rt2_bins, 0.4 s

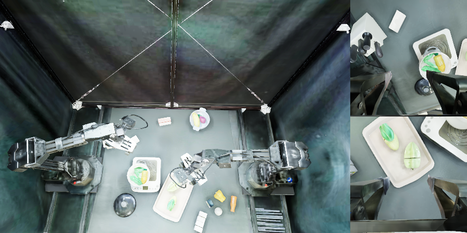R -28 -75 158, -22 32 -92, 82 57 1, 59. L 76 230 237, -1 1 -100, -41 -91 0, 60. Camera -218 4 1217, 43 -2 -90, 1 -100 3

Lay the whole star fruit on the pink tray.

0 135 118 142 128 128 129 0 128 128 128 128 128 128 2
